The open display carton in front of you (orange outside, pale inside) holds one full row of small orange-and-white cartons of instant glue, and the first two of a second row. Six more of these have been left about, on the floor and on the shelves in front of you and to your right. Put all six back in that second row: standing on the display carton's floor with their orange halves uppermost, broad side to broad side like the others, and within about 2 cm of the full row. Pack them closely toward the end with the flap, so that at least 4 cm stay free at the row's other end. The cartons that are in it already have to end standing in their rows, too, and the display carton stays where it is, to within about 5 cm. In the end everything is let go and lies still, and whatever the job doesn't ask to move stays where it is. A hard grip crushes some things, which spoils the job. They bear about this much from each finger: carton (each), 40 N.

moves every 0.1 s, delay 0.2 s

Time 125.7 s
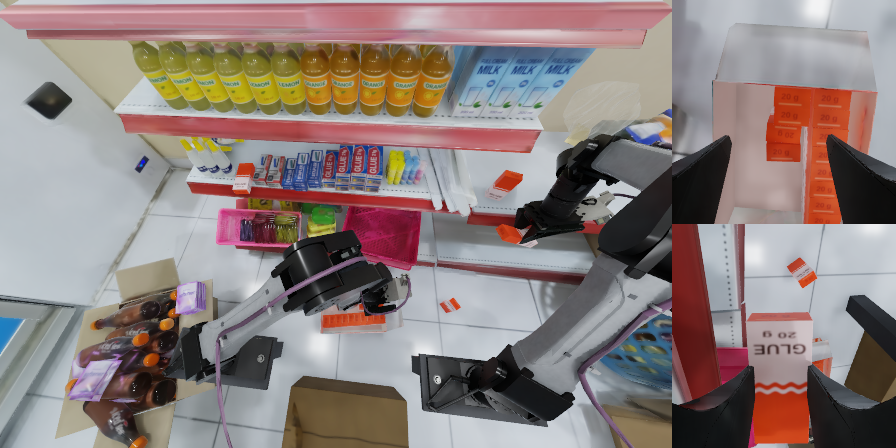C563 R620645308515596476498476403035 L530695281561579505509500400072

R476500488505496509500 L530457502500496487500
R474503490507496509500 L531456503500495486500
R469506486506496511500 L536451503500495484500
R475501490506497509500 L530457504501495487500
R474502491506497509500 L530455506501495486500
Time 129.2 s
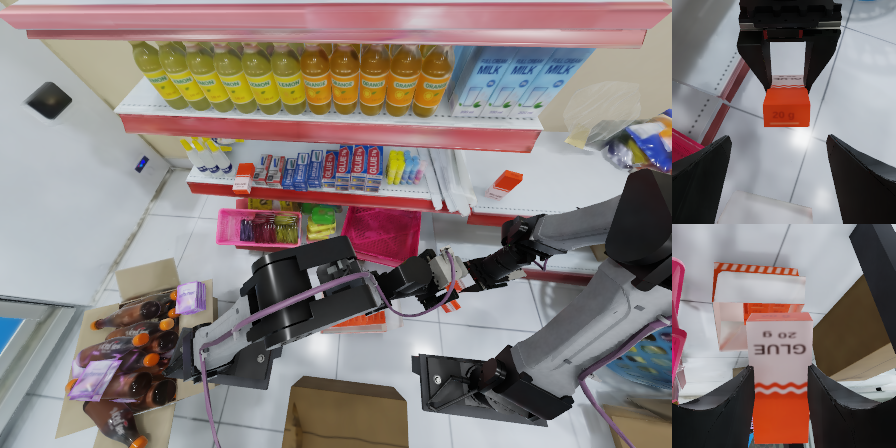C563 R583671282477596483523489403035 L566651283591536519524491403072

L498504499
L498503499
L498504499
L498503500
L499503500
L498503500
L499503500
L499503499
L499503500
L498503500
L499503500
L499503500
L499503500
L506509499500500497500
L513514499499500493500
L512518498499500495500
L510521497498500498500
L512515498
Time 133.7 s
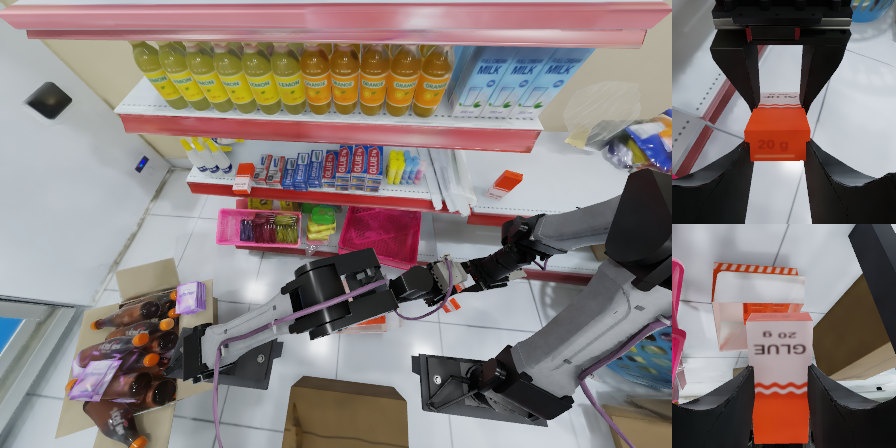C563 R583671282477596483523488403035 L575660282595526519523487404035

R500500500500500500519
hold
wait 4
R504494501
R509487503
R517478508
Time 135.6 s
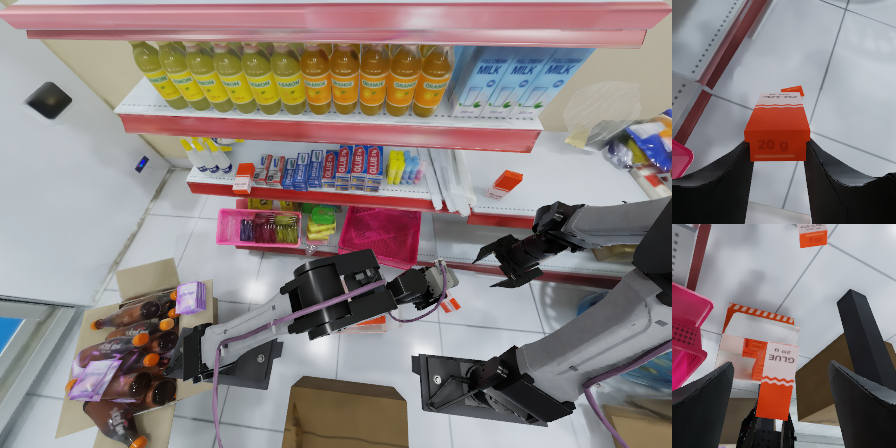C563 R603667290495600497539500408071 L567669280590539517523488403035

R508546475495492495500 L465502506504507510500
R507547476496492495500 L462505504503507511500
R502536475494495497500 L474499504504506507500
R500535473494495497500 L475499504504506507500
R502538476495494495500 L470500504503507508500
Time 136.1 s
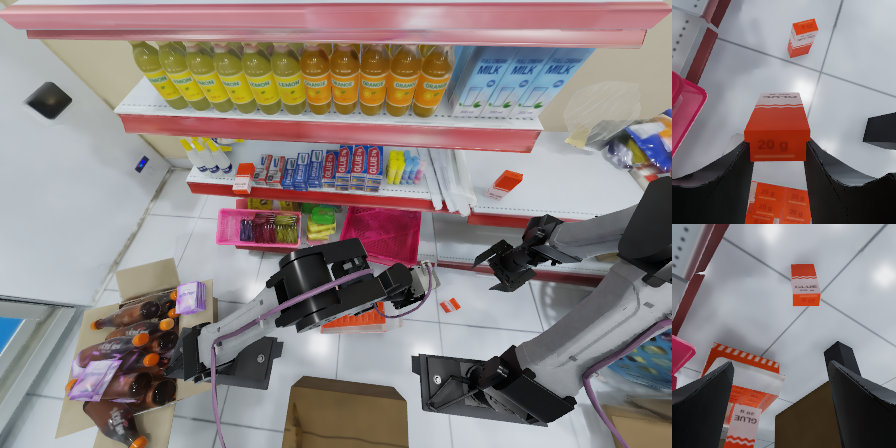C563 R610683290506600503550500413071 L551677281581557512520493402035

R502544475495494495500 L463503505503507510500
R497536472493495497500 L472500506503506507500
R496535473494496497500 L473500505503506507500
R498536478496495495500 L469500503503507508500
R496542478496495495500 L462503503503507510500
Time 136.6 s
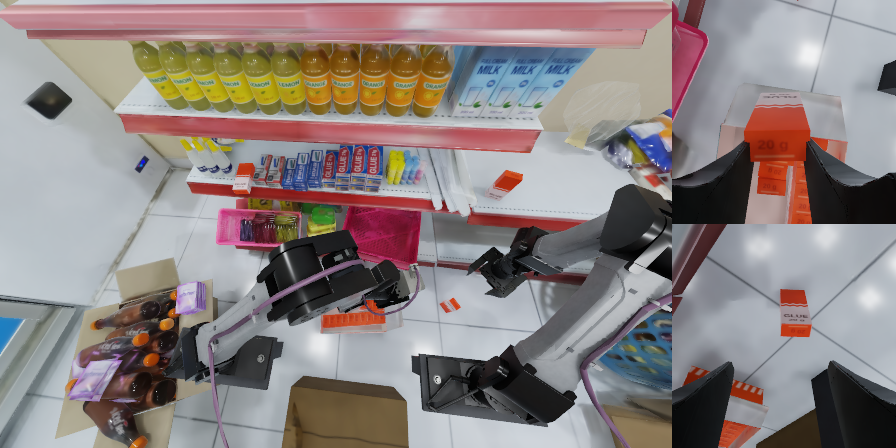C563 R612693289513599507555498417071 L539682281573568509516496401035

R492534474493496498500 L472500504503506506500
R491533474494497497500 L473501503502507506500
R493534481497496495500 L469503502502507508500
R491537480497496495500 L463506502501507509500
R486532476495497498500 L472502502502506506500
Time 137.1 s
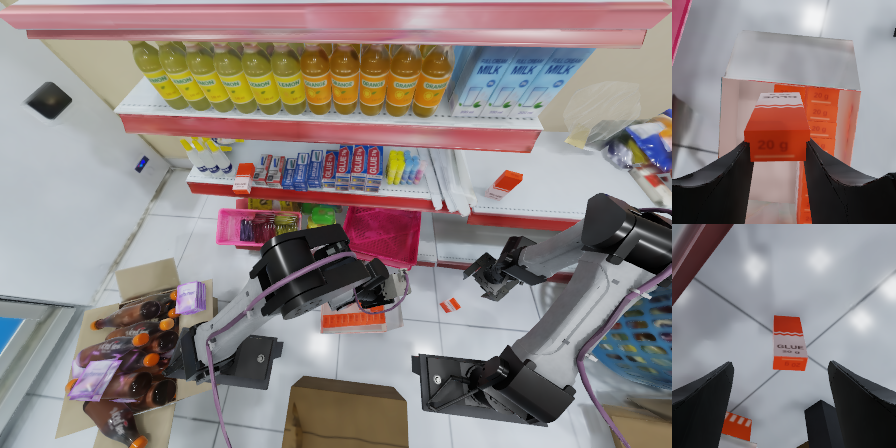C563 R615705289522597513559497419071 L525687280561579505510498401035

R487527478495497498500 L477501502501506505500
R489524480496498498500 L479501501501506505500
R489523480496498498500 L479502501501505504500
R489521479496499499500 L481501502501505503500
R489519480496499499500 L483501501500504503500
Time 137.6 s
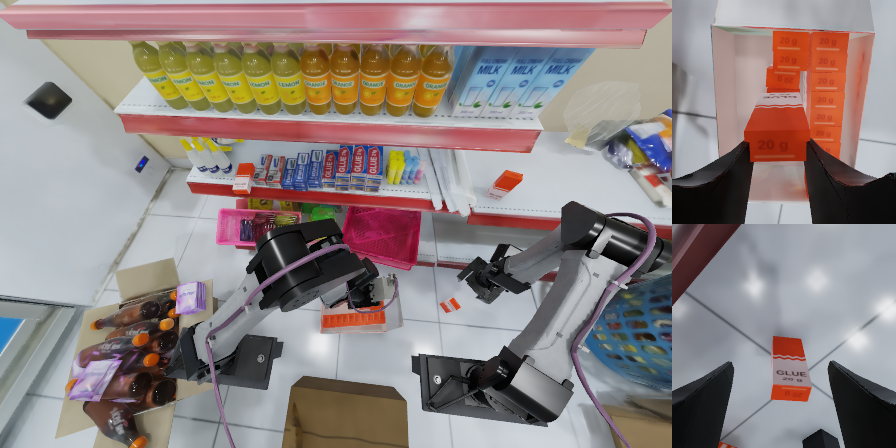C563 R613712288526595516562497421071 L516691280553585502506499400036

R489517480496499499500 L484502500499503503500
R489516480495499499500 L485502499499503503500
R489516479495499499500 L485502498499503503500
R490516479495499499500 L484503498499503503500
R489516479495499500500 L484504498499503503500
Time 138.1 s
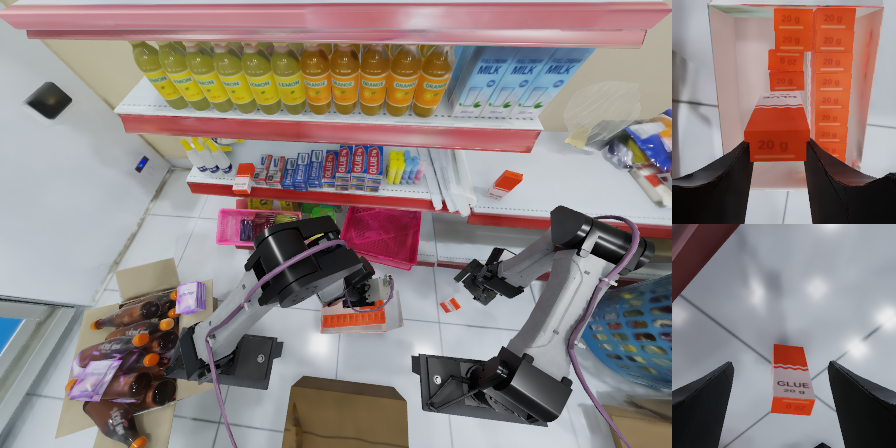C563 R613716288528594519563497422071 L512692280549587502503500400036

R489514479494499500500 L485503498499502502500
R490512481494500500500 L487503498
R492510482495500500500 L488502497
R492510482495500500500 L490502498
R492510482495500500500 L490502498
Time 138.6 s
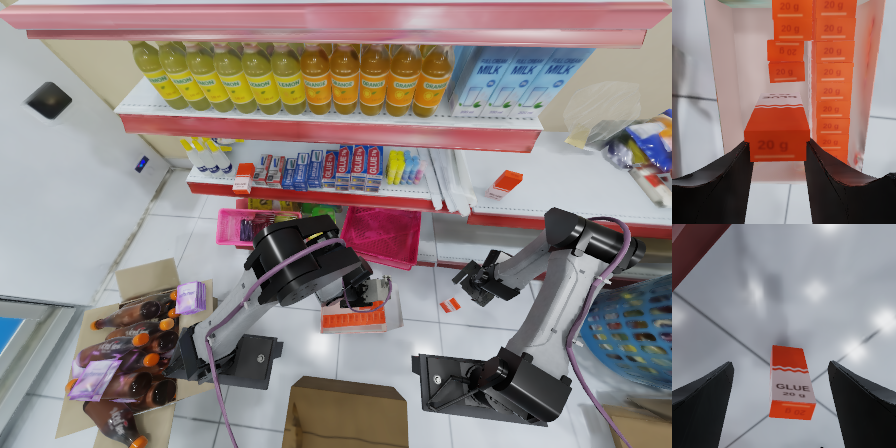C563 R612718288529594519563496423071 L510693280548588501501501400036

R492510482495500500500 L490502498
R493508484495500501500 L493501498
R496504490 L497500498
R499501496
R499500497
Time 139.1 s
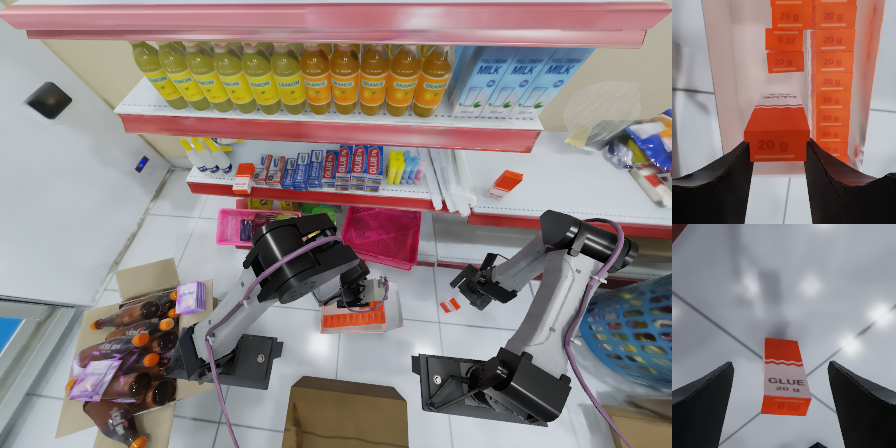C563 R610720284529594516563494423071 L507693280547588500501500400036

R499500498
hold
hold
hold
hold
hold
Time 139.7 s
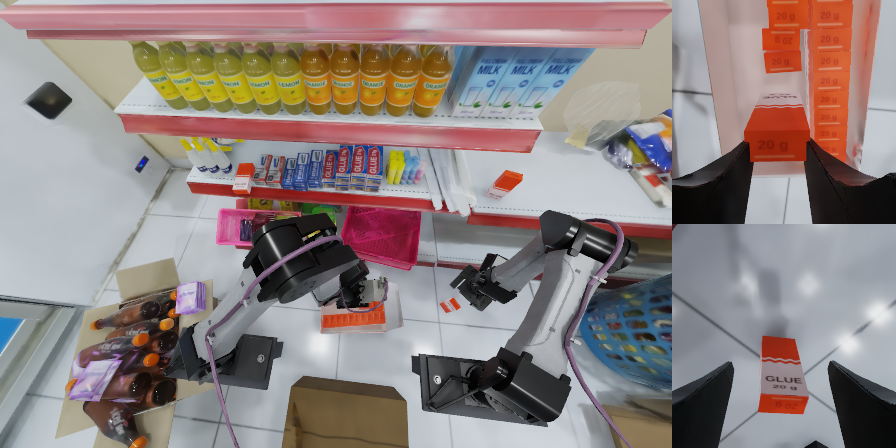C563 R610720283529595515564493423071 L507693280547588499500499400036

hold
L501510500
L501521500
L499532498
L498536498
L503534500
L507533501
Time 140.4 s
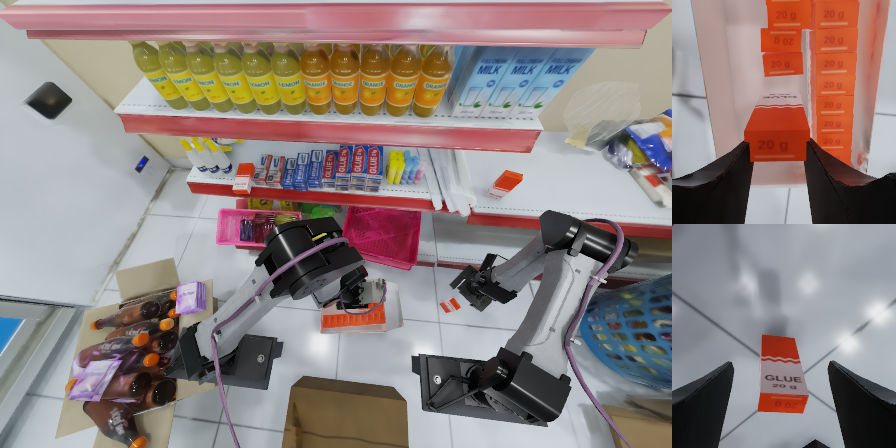C563 R610720283528595515564493423071 L506701279547588499500499400036

L508534500
L507536499
R494510495501499499500 L506534498
R489517491 L506529497
R485520487 L506521497
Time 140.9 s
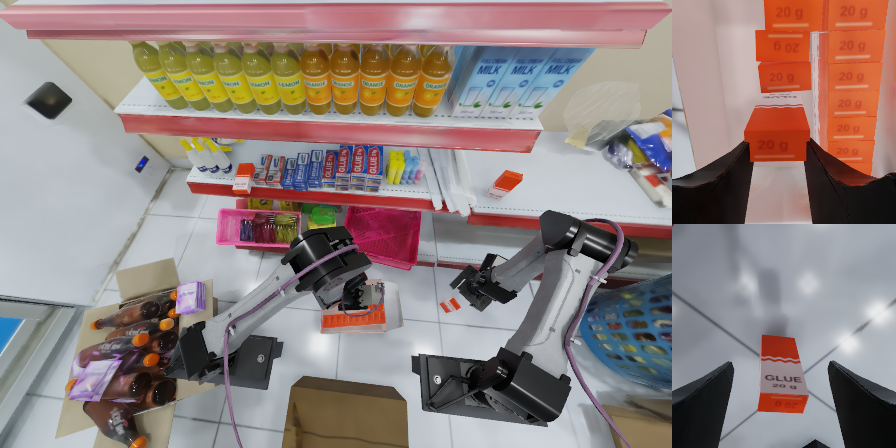C563 R610720284529594516563494423071 L508714280547588500500500400036

R485517487 L507514495
R489513492 L509510495
R492510494 L509508494
R493509494 L507508495
R494508495 L505508495
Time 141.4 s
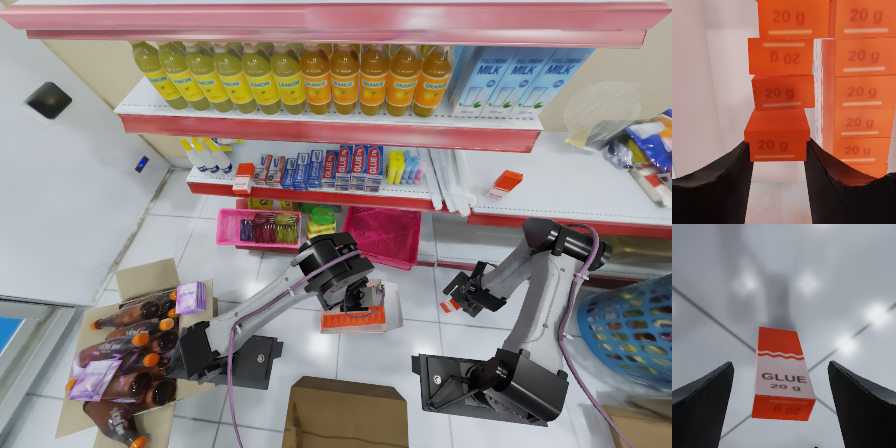C563 R605727279528595516565493425071 L510718280548588499500500400036

R495507496501501499500 L504508495
R495506497 L503508495
R496506496 L503508495
R496506497 L503508495
R497504498501501499494 L503508495
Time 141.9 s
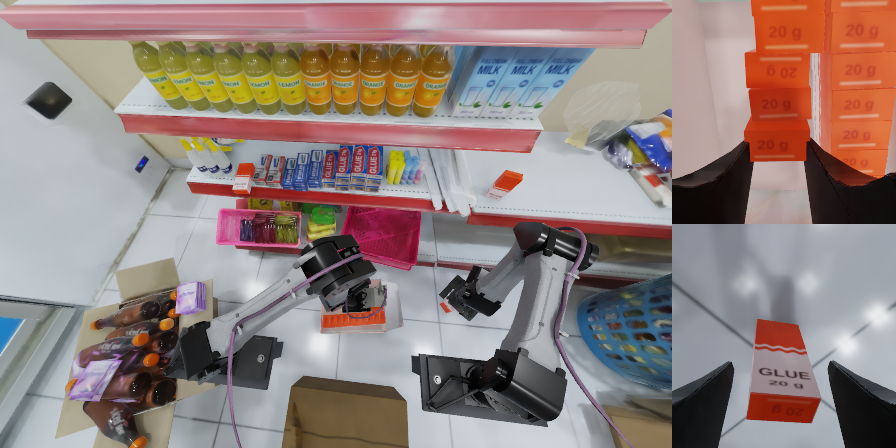C563 R603730277528595516566493425071 L511719279548587499500500400036

R499502500501501499494 L502507496
R501501503501501499488 L501506496
R501500503501501499488 L502506496
R501500502501501499488 L501506496
R500500502501501499488 L501505497
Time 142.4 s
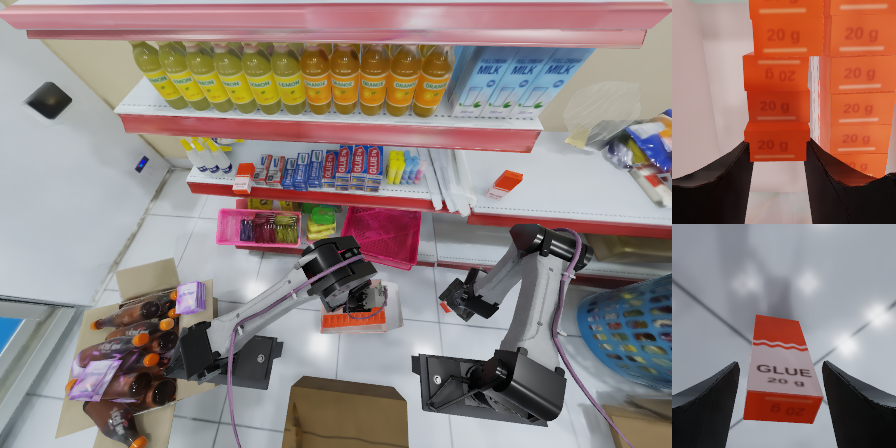C563 R602731275528595516566493425059 L512720279548588500500500400036

R501500502501501499488 L500503498
R500501501500501499488
R500501500500501500488
R500501499500501500488
R500500500500500500494
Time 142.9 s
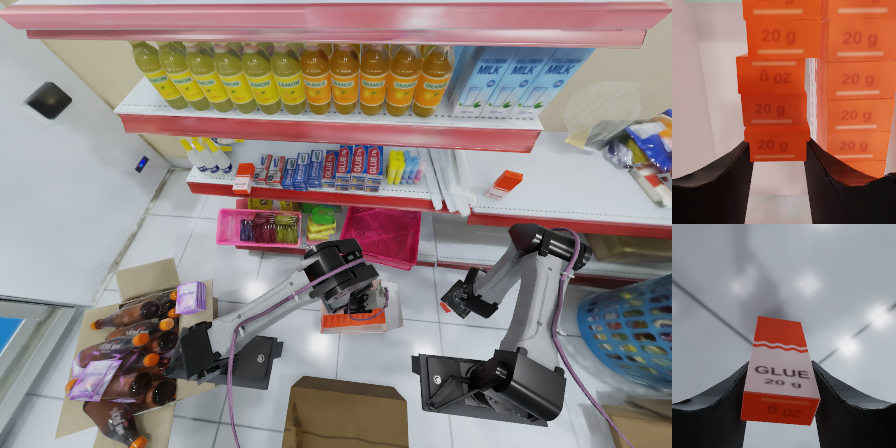C563 R602731276529594517565493424041 L512721278547588500501500400036

R500500500500500500494
R501500500500500500494
R501500500500500500504
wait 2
R502492501 L500500500500500500515
R503483503 L500500501500500500515
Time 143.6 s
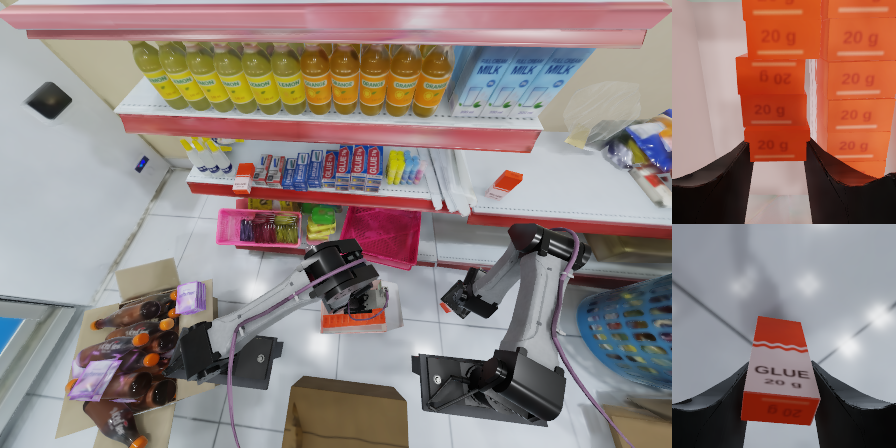C563 R602731276529594517565493424041 L512721278547588500501500400036

R512476513 L500500501500500500511
R522469525501500500500 L500500502
R525465533504500505500 L499493501
R522463531505501511500 L500485501
R511464525507502517500 L500473502
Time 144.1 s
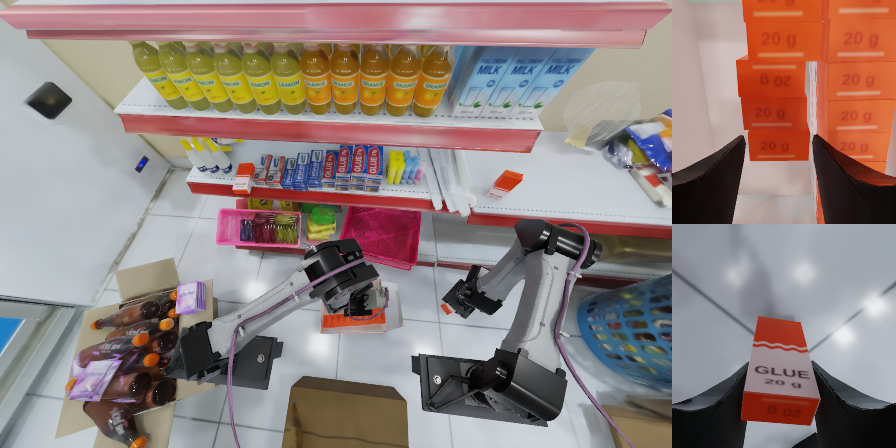C563 R602725276525596511565492424041 L512721278547588500501500400050

R502464522509502520500 L504460504
R495463519510503522500 L519446507502503491500
R492462517511503523500 L528440508502505485500
R490460516512504524500 L532438506500509480521
R489458515512504524500 L534437505500511478521
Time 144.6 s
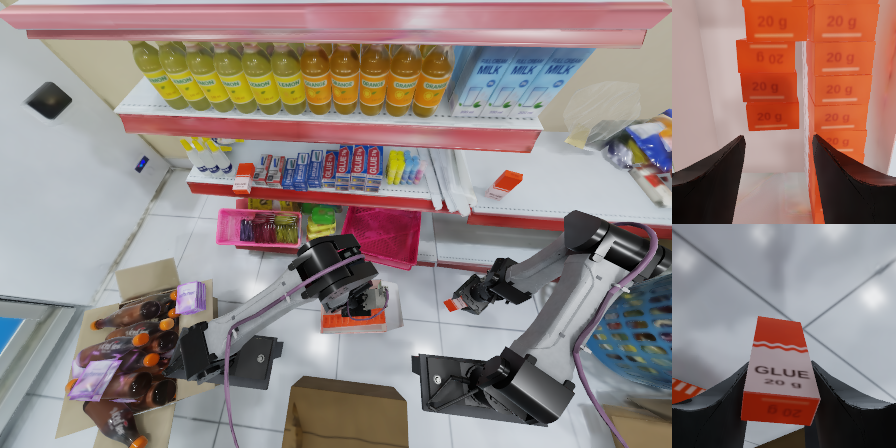C563 R601714276499600509559508419041 L512710277548588499500499400050

R489457514513505524500 L534437504500513476511
R490456515513505523500 L533437505500513475500
R490455515514505523500 L532438504500514474500
R491455515514505522500 L531439503500514474500
R492456514514505522500 L530438502500514474500
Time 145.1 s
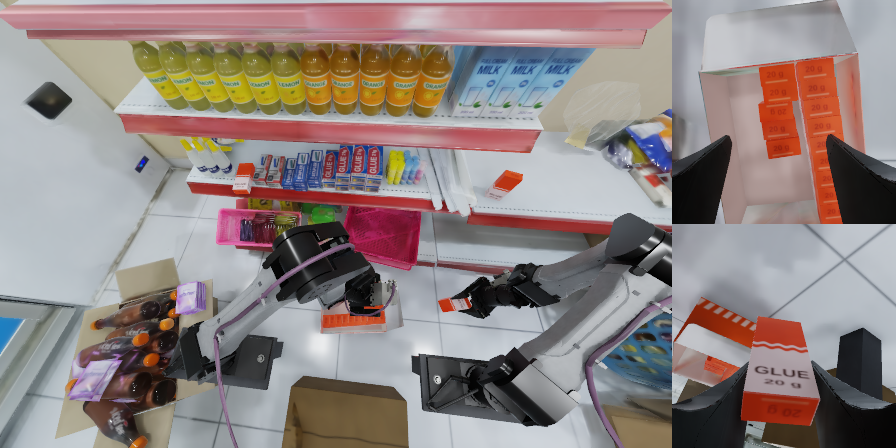C563 R592700273466593513544528414041 L524690278570571491487500401071

R492456513514506522500 L529437501500514475500
R492456512514506521500 L526435501500515475500
R493455512515506521500 L525434500500515474500
R495454513515507520500 L523432501501515474500
R497454514515508519500 L521431500500515475500
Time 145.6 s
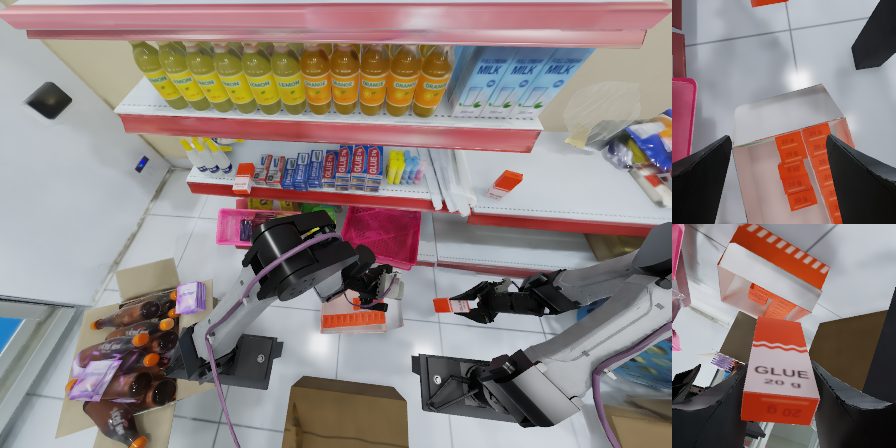C563 R584687271440578518526541412041 L535672278585550480475505403071

R497454514515509519500 L521428502500516475500
R497453514515510519500 L523424505501515475500
R497454514514511519500 L522424507502515476500
R496455512514512519500 L519426506502515478500
R494456511513512520500 L514432506502514481500
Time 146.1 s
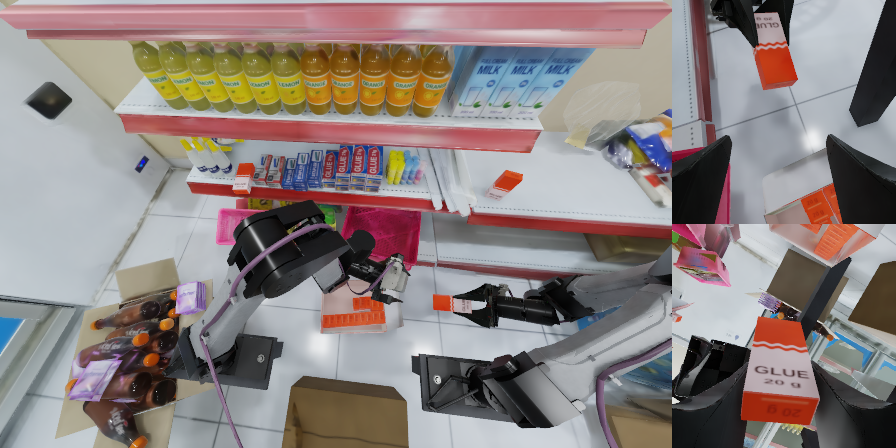C563 R577669270419551529500550413041 L545649279591520464461516410071

R493458509512512520500 L509438506502513484500
R492461508511512520500 L504454505502509489500
R493465507510512518500 L500466504502505492500
R496474507509510512500 L499475504502503495500
R497478506508510510500 L499478506502501495500
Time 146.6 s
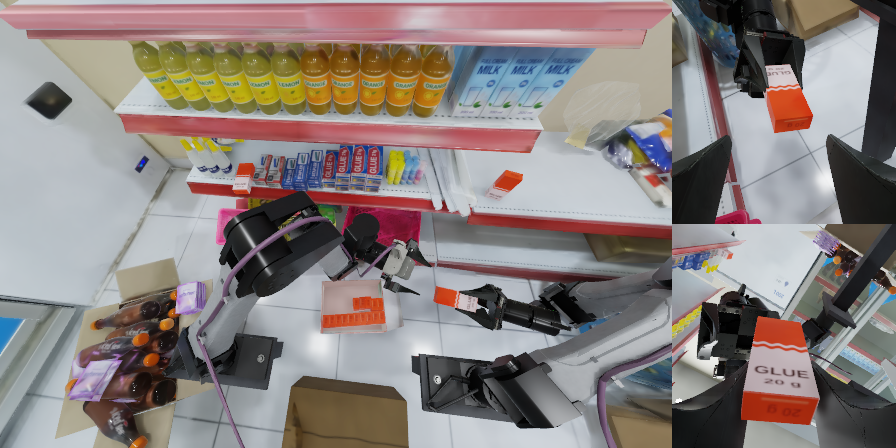C563 R571651270410521539475550417041 L549635279588506452452524415071

R497479505506509510500 L499479507502501496500
R497481504505509510500 L500479508503500496500
R498484504504508508500 L500481507503500496500
R499489504504507505500 L501487505502500497500
R500490504503507504500 L500495502
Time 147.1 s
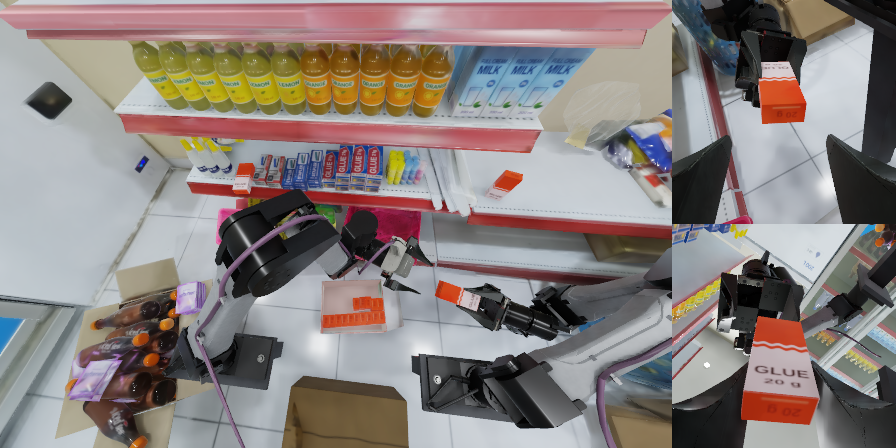C563 R569644271411507545464549421041 L549630280587504451452526416071

R500489504502506505500
R499487503502506506500
R499488503502506506500
R498488503502506506500
R499491503502506504500
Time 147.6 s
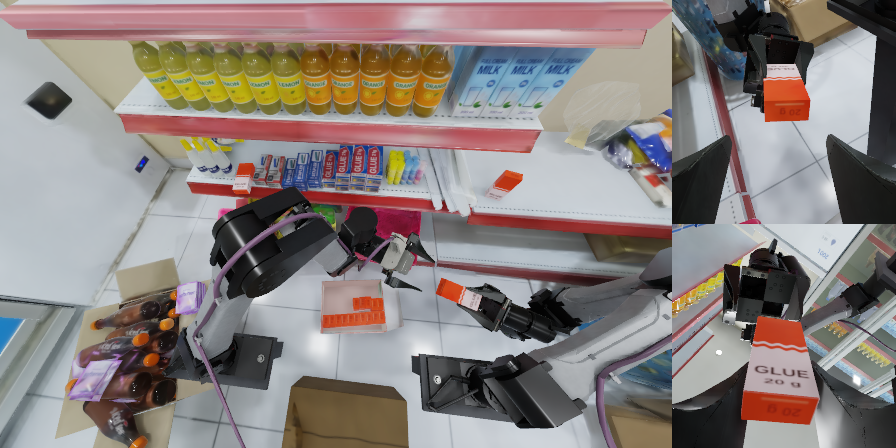C563 R568641271412501547459548422041 L549629280587503451452527417071

R500494503501505502500
R501495503501504501500
R501495503501504501500
R501495503501504501500
R501495503500504501500
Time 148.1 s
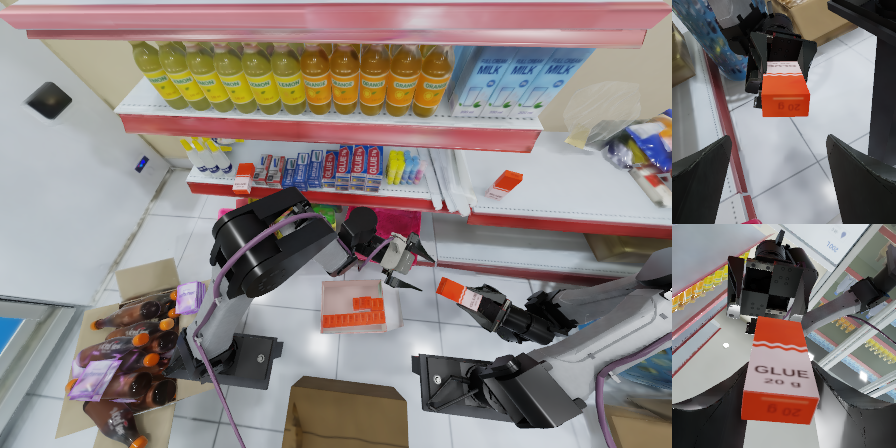C563 R567640271413497548456547423041 L549629280587503451452527417071

R502497503500503501500
R502498502
R502499502
hold
hold
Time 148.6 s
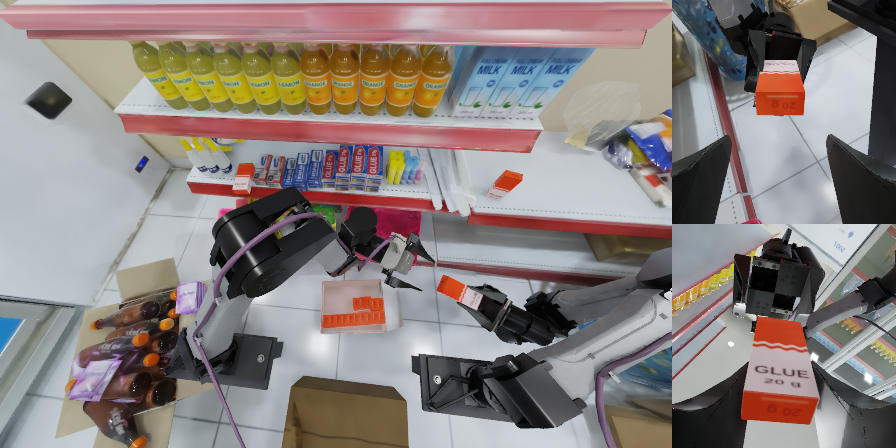C563 R567638272414496551453547425041 L549629280587503451452527417071

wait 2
L510503496
L517504493501501499500
L520505494
L520511489
L517519487
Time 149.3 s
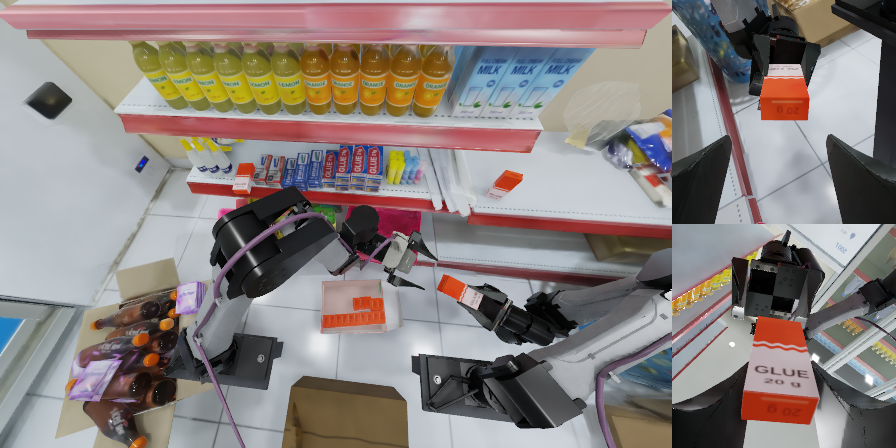C563 R568638272414496551453546425041 L552626281587501451453531418071

L515523488498500503500
L513522490498500503500
L512521491498500503500
L512519491498500503500
L512520490498500503500
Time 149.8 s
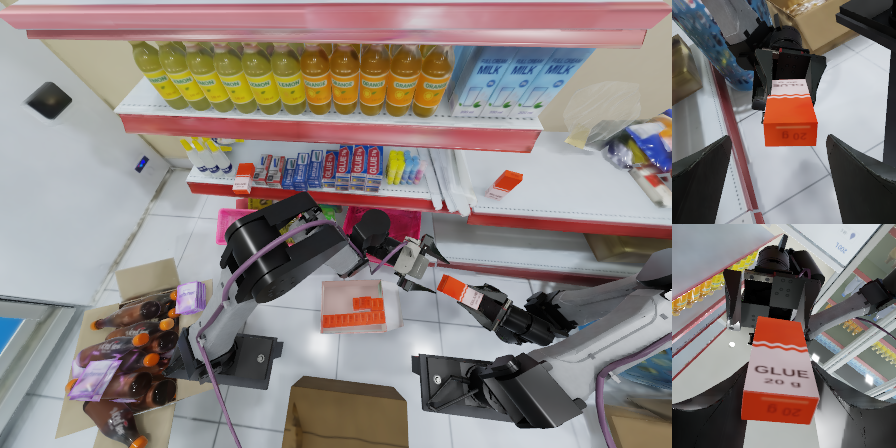C563 R568638272414496551453546425041 L557627279587501450452532418071

L512520490498500504500
L509521491497500504494
L506520492498500504494
L504520493498500504488
L503519493498501503488
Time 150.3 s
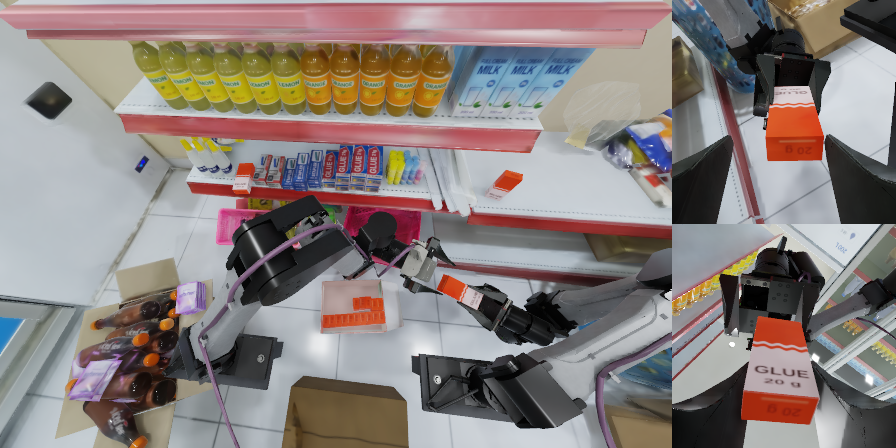C563 R568638272414496551453546425041 L559627278587501450453532418066

L503519493498501503488
L503519493498501503488
R499500498 L502515494498500503488
R499500498 L502507497499500501488
L501502499500500500488
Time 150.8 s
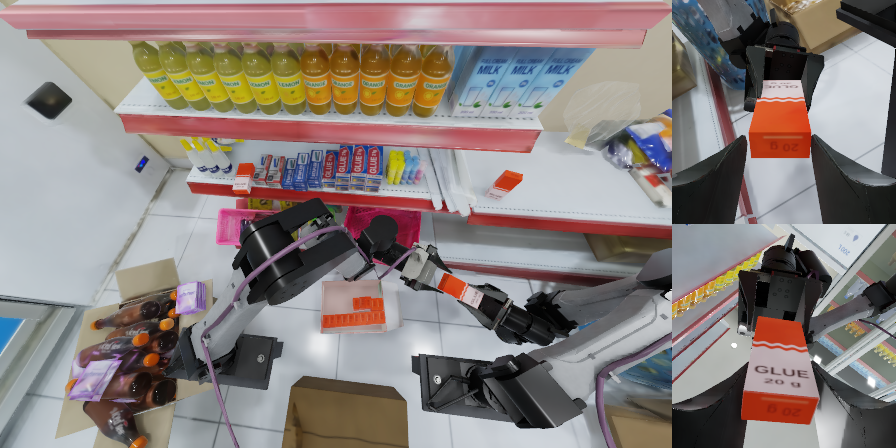C563 R568638272415496552452546426041 L560632276587502450452529418043

L501501499500500500488
L500501498500501500488
L500501498500501500488
L500501498500501500494
L500501499500500501494
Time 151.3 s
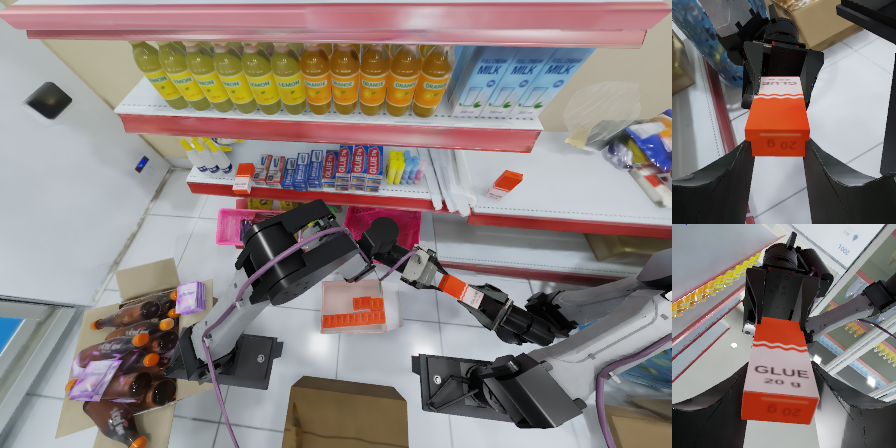C563 R568638272415496553452546426041 L560632276587502450452529417035

L500501499500500501494
L500501499500500500504
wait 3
R499500499501499500525
R499500499501500500525
R500500500501501500516
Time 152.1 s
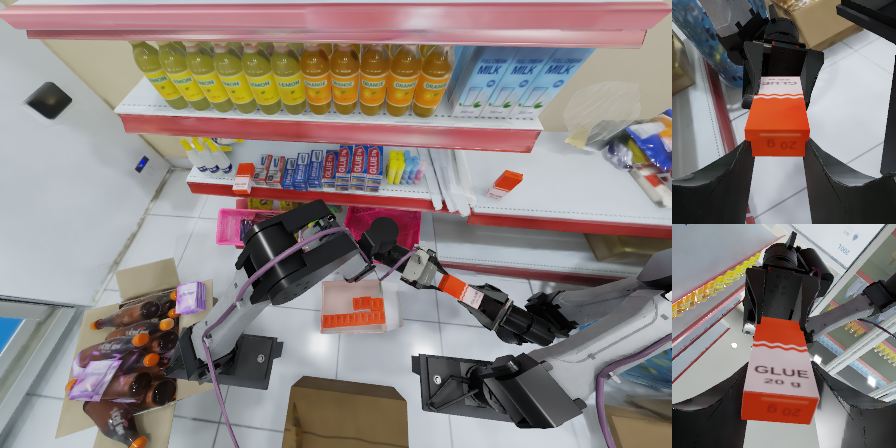C563 R568638272415496552452546425045 L560632276587502450452529417035

R501500502 L499497504
R501500502 L499497505
R501500502 L499497505
R501500503 L499497505
R501500503 L499497504
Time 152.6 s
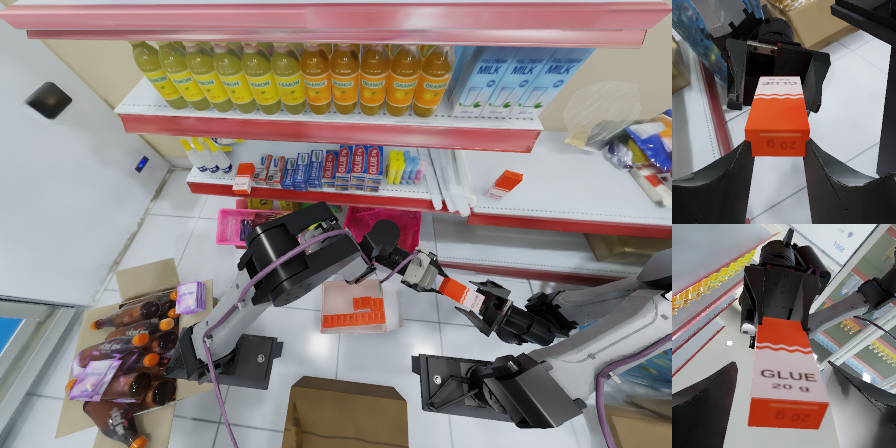C563 R568638271414496551454547425065 L560633275586502449451529418035

R503494497 L500497502
R505487491 L500498502
R509477484499501500500 L500498502
R512471478500499498500 L500498502
R515474482501494491500 L500498502
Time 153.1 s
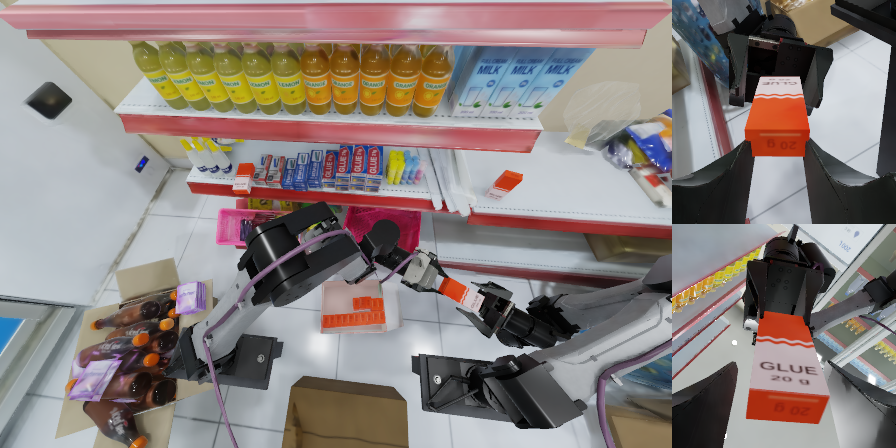C563 R568636270415495553451546426065 L560633275586502449451529418035

R515480488501491486500 L500498502
R515486497500489481506 L500498501
R516488503500489480506 L500498501
R519491509500490478500 L500498500
R518491514500489478500 L500498500
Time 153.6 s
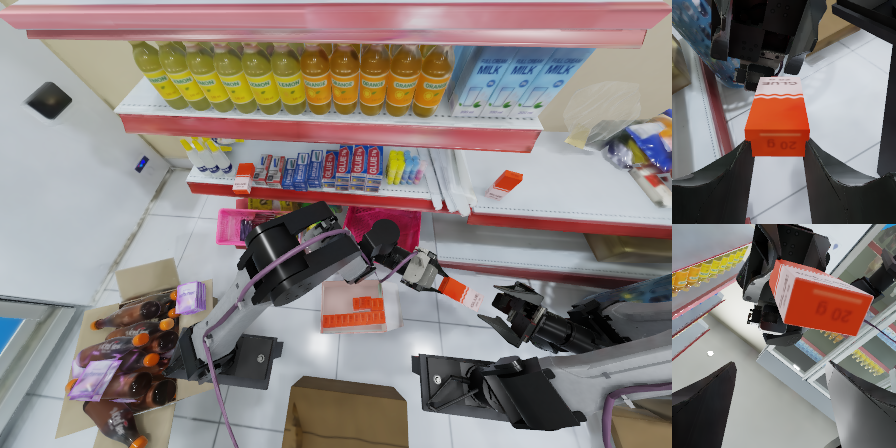C563 R575626267413509549464557426071 L560633275586502450451529418035

R517490518500490478500 L500498500
R518489521500491478500 L500498500
R519490526500491477500 L496506501500497504500
R521491529501492477500 L491514501499494508500
R521492534501492476500 L484523501499491512500
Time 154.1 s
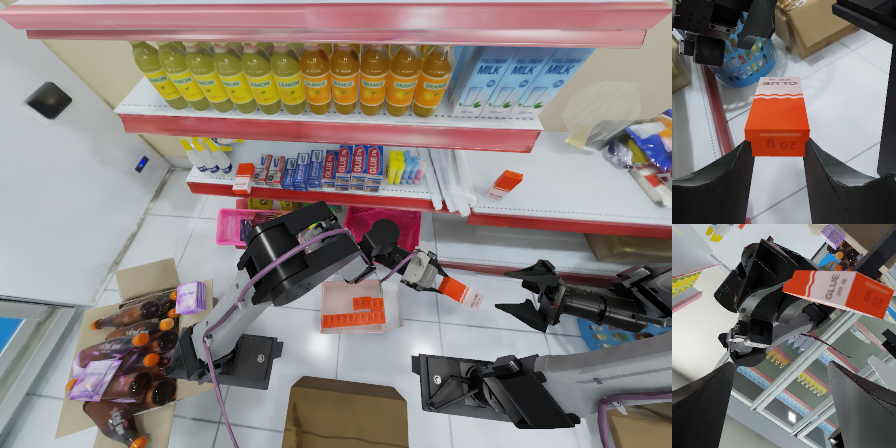C563 R583623273414535537495566425071 L560633275586503450451528417035

R522492537501492476500 L480525502501490513500
R521492538501492477500 L477527502502489514500
R519492538501493478500 L475528503504489514500
R515493528500496483500 L481520503504492510500
R514492528501496483500 L480520503505492511500
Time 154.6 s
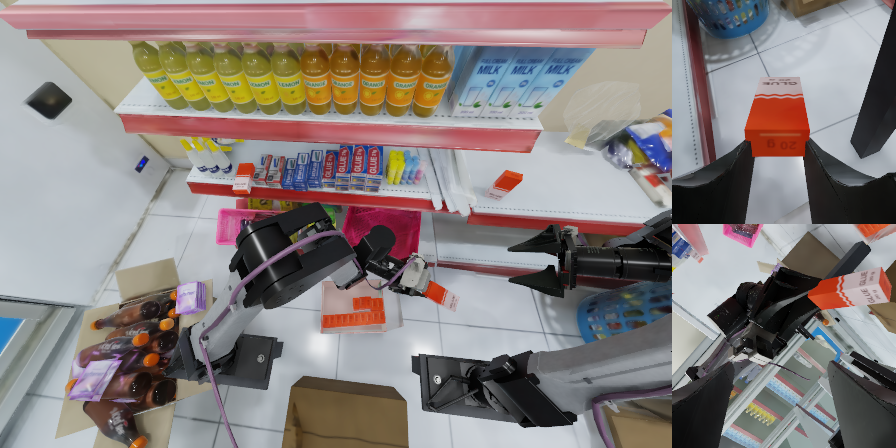C563 R590622286423557529523567429071 L553645275589520460457514411035

R515491531502496481500 L476523502504492514500
R514490529503496482500 L478519501504493512500
R513488530503496481500 L477520501504493512500
R515487532503496479500 L474524501504492514500
R513488528503497482500 L479519500503494512500
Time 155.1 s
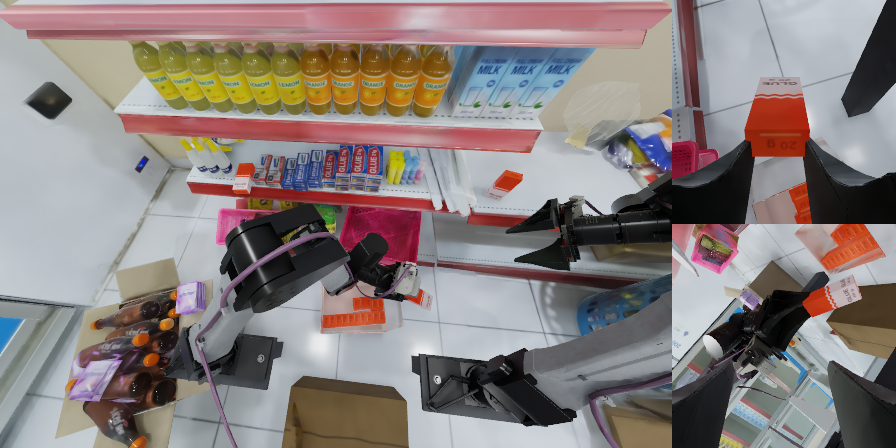C563 R595621296435572523543560432071 L543657276587539471466508406035

R513487529504497481500 L477521501503494514500
R516487532504496479500 L475523502503493516500
R513488528504497482500 L480516500503495511500
R514489530504497481500 L477518501504494512500
R515492532503497480500 L472522500503493516500
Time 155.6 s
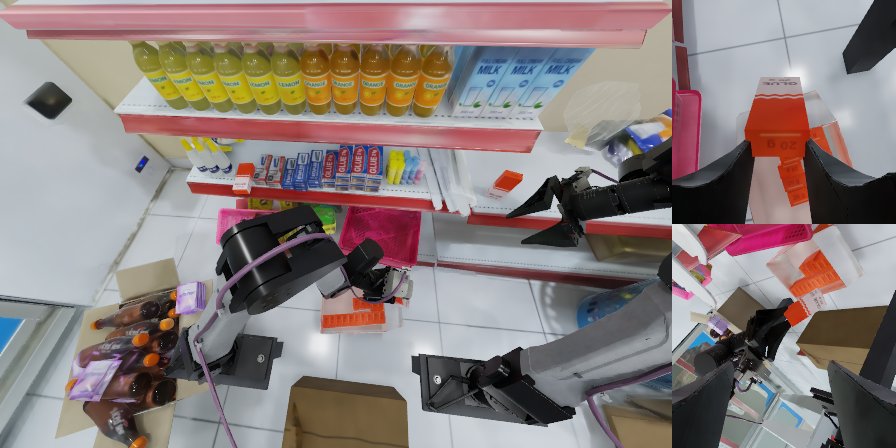C563 R600618307452585522562550439071 L534668278580557481475503403035

R514492528504498483500 L476518498502495513500
R513495530503497482500 L475517498503495514500
R516498532502497481500 L471520498502495516500
R515498530503498484500 L475517496502496514500
R514499532502498483500 L473518496502496514500
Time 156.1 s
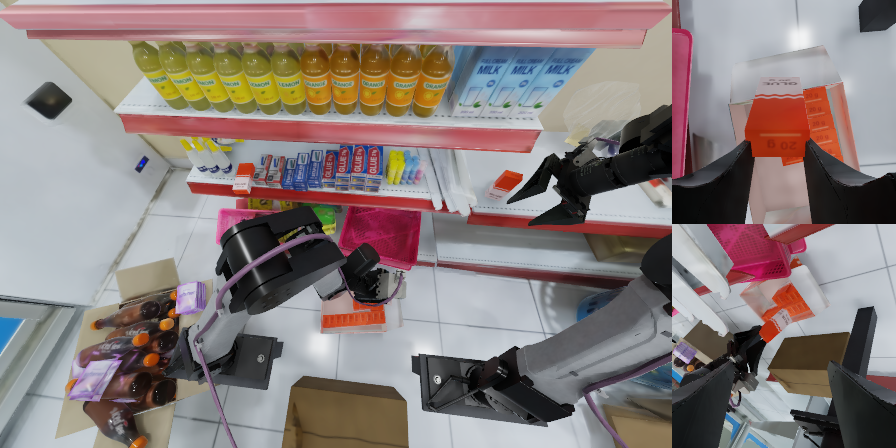C563 R604615317470593523575538446071 L524676279568572489485500401035

R515500534502497480500 L467523495502495517500
R513500531502498483500 L471520493501497515500
R511499530502498484500 L470522493501496515500
R514499530503499484500 L469524491500496516500
R514499531503499483500 L467526490499496517500
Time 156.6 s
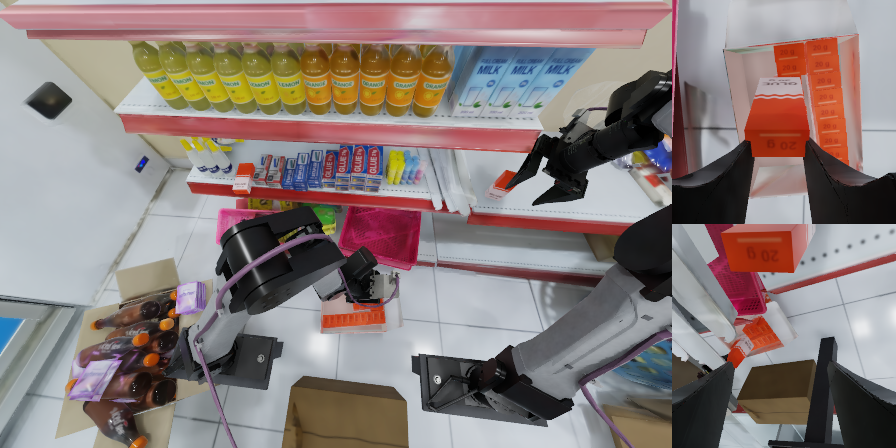C563 R608615327487596524585523452071 L516681281556583497492502400036

R509499523502499487500 L473523489498497513500
R508499521502499489500 L478520490498498511500
R508499521502500490500 L480518490498498510500
R508499522503499490500 L480518490498497511500
R506499520503499491500 L483516491498497509500
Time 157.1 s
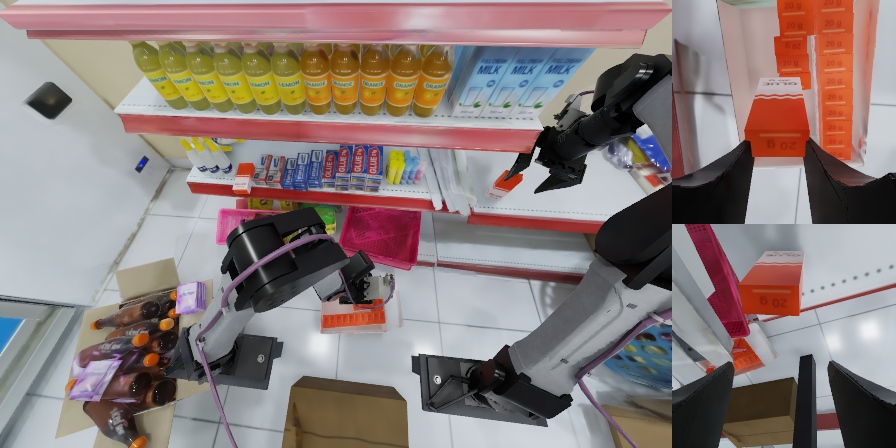C563 R611614334501597526589511455071 L508686282544590501497502400036

R505499518503499492500 L486515492498498508500
R505498518503499492500 L488514491498499507500
R505498518502499492500 L487514491498499508500
R504499518502499492500 L487514491498498508500
R503500515502499494500 L489512491498499506500
